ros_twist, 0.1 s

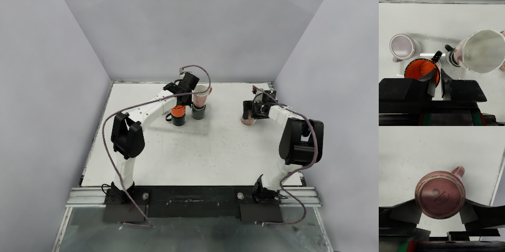R 426 -349 71, 60 4 -80, 7 -100 0, 83. L 452 38 172, 69 0 -72, 0 -100 -1, 9. Camera -112 12 858, 51 0 -86, 0 -100 0

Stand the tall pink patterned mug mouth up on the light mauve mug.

right_twist: {linear: {x: 0.000, y: 0.000, z: 0.000}, angular: {x: 0.00, y: 0.00, z: 0.00}}
right_gripper: {position: 0.065}
left_twist: {linear: {x: 0.000, y: 0.000, z: 0.000}, angular: {x: 0.04, y: 0.00, z: 0.00}}
left_gripper: {position: 0.036}
